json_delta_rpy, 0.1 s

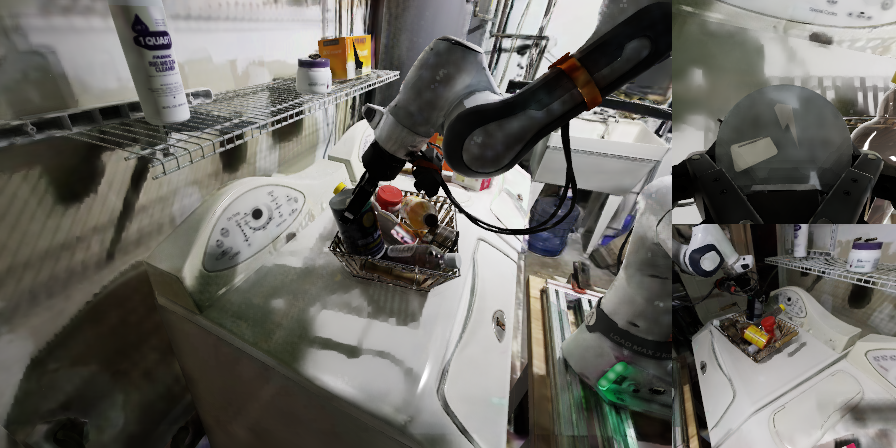R 544 90 156, 44 4 -90, 17 -99 4, 84. Camera 324 606 479, 37 -76 -53, -89 -45 3

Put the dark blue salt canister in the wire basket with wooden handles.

{"arm": {"grip": 0.50}}
